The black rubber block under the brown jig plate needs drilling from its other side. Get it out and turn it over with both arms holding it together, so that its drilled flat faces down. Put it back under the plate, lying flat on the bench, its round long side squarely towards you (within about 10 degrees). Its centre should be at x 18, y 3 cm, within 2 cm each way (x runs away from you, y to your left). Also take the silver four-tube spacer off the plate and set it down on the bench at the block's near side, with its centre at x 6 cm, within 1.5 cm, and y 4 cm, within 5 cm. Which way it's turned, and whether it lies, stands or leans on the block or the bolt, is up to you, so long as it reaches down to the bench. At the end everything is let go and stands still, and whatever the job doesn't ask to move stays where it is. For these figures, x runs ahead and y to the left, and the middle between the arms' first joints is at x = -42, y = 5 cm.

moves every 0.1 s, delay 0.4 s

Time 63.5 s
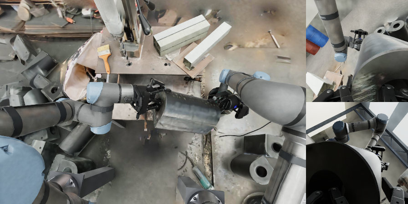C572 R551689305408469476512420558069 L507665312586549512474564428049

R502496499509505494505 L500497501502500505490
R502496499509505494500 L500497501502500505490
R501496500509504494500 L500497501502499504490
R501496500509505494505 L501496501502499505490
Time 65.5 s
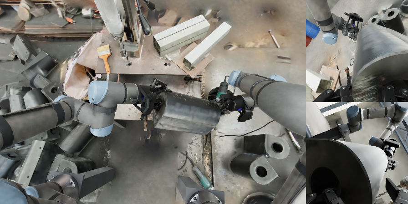C572 R552688304402488482504408539081 L507666312577562516466562429048

L510487496
L509488498
R500500500 L510486498
L508488499
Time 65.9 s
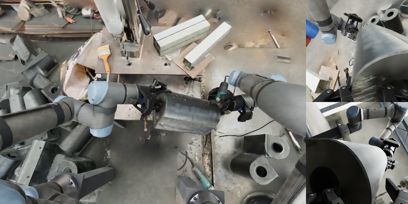C572 R552688304402488482504408539081 L507666311577562516465561429049

L506489499
L505491500
L503492501
L503492502
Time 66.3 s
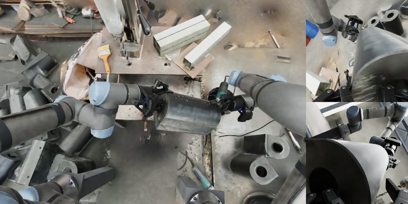C572 R552688304403488482504408539082 L508665310577562516465561429048

L502493502
L502493502
R500498500500500499500 L501493502
R501496500 L501492502501500498490
